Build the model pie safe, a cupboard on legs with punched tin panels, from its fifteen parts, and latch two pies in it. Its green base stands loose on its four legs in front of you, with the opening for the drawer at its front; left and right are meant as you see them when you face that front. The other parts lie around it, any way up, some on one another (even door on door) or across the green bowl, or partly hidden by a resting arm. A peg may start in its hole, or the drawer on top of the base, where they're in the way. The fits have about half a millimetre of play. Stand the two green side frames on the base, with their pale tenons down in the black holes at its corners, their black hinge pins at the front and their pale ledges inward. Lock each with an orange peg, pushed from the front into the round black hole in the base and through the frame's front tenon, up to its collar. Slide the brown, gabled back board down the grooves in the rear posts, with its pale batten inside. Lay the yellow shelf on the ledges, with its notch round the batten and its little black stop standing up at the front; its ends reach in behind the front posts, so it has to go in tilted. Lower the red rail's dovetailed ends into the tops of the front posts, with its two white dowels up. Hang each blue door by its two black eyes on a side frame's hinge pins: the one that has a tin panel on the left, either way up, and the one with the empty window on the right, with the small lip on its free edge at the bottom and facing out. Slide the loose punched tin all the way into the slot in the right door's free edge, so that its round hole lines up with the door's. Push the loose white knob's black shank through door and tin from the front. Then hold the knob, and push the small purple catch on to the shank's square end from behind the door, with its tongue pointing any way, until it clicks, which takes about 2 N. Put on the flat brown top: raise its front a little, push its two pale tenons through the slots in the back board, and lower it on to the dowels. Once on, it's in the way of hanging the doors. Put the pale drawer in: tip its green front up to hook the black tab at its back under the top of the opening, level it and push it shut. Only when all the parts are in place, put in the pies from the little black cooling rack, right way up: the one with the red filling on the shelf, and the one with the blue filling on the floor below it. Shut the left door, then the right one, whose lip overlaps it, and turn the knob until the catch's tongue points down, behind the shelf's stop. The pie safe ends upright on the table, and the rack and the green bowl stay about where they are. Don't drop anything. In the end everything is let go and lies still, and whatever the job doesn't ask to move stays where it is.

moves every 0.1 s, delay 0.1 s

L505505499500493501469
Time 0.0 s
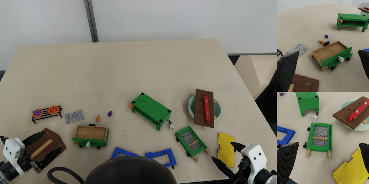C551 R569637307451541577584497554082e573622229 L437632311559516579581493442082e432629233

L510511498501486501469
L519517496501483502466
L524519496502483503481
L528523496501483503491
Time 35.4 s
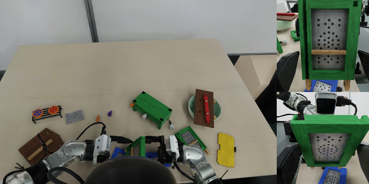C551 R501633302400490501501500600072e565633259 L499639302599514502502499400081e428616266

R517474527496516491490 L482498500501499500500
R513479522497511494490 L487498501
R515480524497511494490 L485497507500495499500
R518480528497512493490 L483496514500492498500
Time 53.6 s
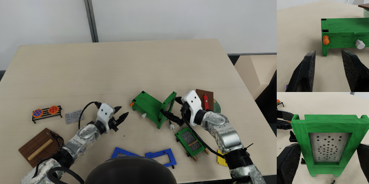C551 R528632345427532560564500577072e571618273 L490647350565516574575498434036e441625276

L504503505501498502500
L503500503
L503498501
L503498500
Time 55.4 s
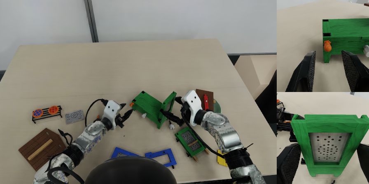C551 R528632345427532560564500577072e571618273 L494649355563517576577500436036e448626280

L504503507
L503503507
L503502506
L503502506
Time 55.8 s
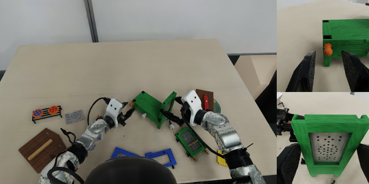C551 R528632345427532560564500577072e571618273 L496650357563517576577500436036e451626282

L501501504
L500501502
hold
hold
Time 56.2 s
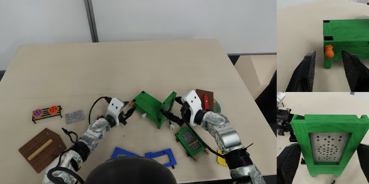C551 R528632345427532560564500577072e571618273 L497650358563517576577500436036e453626283

L500499500500500499465
L500499500500500499465
L500499500500501499479
L500500500499500500490
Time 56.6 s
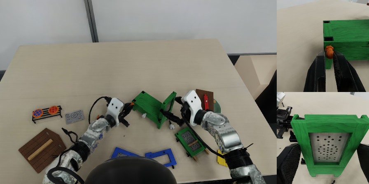C551 R528632345427532560564500577072e571618273 L497650358563517576577500436011e453626283

L500500500499500500490
L500500500500500500490
hold
hold
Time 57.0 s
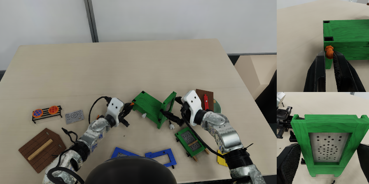C551 R528632345427532560564500577072e571618273 L497650358563517576577500436011e453626283

hold
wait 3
L498500498
L496500495
L495500493
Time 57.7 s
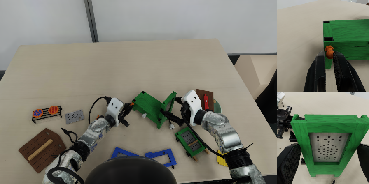C551 R528632345427532560564500577072e571618273 L497650358563517576577500436011e453626283

L495500493
L497500495
L496500495
L495501494
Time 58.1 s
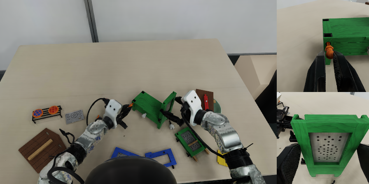C551 R528632345427532560564500577072e571618273 L495650356563517576577500436011e450626281

L496500495
L496501495
L495501494
L495502495
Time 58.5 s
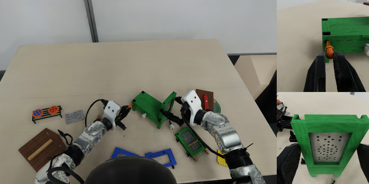C551 R528632345427532560564500577072e571618273 L494650354564516575576500435011e448626280

L496502498
L497502499
L497502499
L497502499
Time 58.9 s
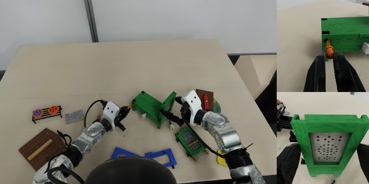C551 R528632345427532560564500577072e571618273 L494649354564516575576500435011e447626280

L497503500
L498502500
L498502500
hold
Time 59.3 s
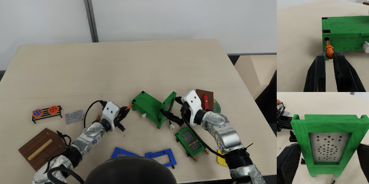C551 R528632345427532560564500577072e571618273 L493650353564517575576500436011e446626279

hold
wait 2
L496500490
L492500480
L506499471
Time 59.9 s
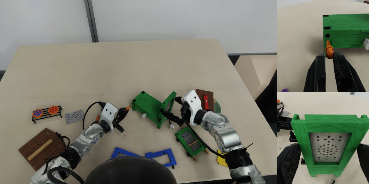C551 R528632345427532560564500577072e571618273 L491651352562517576577500437011e445626278

L523498468500503500490
L527498470500503501490
L529499473501503503490
L533500475501503503490
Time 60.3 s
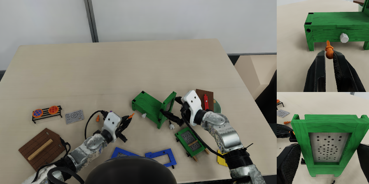C551 R528632345427532560564500577072e571618273 L497650342563517576577499436011e440627274

L528501480501503503490
L528501483501503502490
L527500486
L527500486501502502490
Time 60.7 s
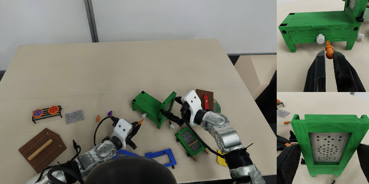C551 R528632345427532560564500577072e571618273 L506650336564519574576500435011e442628274

L518499491501502502490
L517498494
L516498496
L516498497e511506501
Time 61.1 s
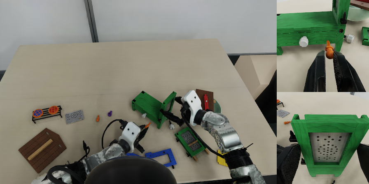C551 R528632345427532560564500577072e571618273 L513650333565520574575501434011e445630275

L512499498
L510498500
L509499499
L510498499
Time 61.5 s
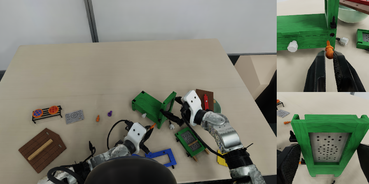C551 R528632345427532560564500577072e571618273 L517650333565520573575501434011e448631276

L511497499
L508498499
L505498499
L503498499
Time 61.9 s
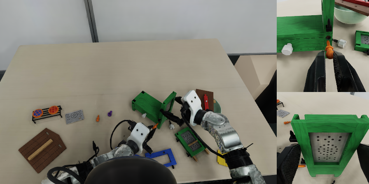C551 R528632345427532560564500577072e571618273 L519650333565520574575501434011e450632276

L504498498
L504498498
L504498498
L503498499
L502499499
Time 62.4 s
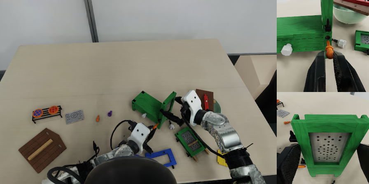C551 R528632345427532560564500577072e571618273 L519650333565520574575502434011e450632276

hold
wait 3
L501499501
L502500502
L501500502
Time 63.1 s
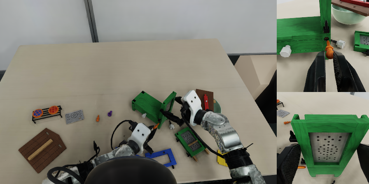C551 R528632345427532560564500577072e571618273 L520650333565519574575503433011e450632276

hold
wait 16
L500501501
L500500501
hold
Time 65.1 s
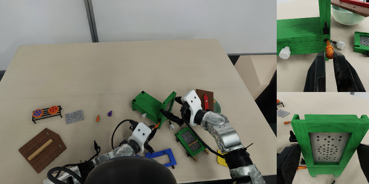C551 R528632345427532560564500577072e571618273 L520650333565519573574503433011e451632277

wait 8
L501500501
L502500502
L501501502
L502500502
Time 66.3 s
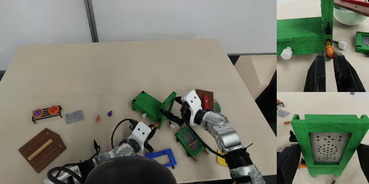C551 R528632345427532560564500577072e571618273 L520650334565520574575503434011e451631277

L502500502
L502500502
L501501502
L503500504
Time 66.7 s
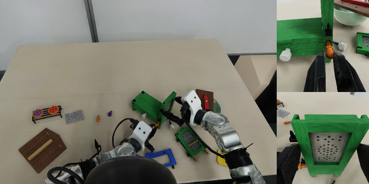C551 R528632345427532560564500577072e571618273 L521650335565520574575503434011e452631277

L504500505
L504501505
L504501505
L504500506
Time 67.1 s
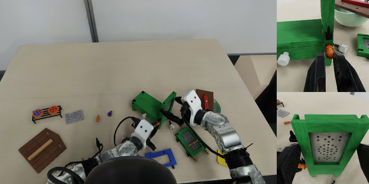C551 R528632345427532560564500577072e571618273 L522650336565520574575503434011e454631278

L503500505
L501500502
hold
hold
